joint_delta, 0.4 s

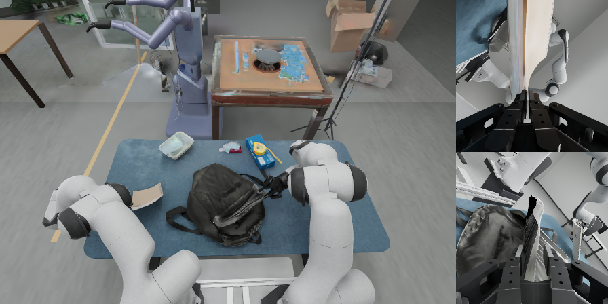R joints 12 39 -23 -111 59 75 108, 442 -113 132, -47 85 -25, 52 49 70, 25. L joints 44 64 18 -76 -48 42 -17, 357 519 143, -6 -99 11, 72 4 69, 3. Camera -98 78 1133, 62 -1 -78, 2 -100 3

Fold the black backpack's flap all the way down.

R461530520478486525234505 L450411519370642646725497
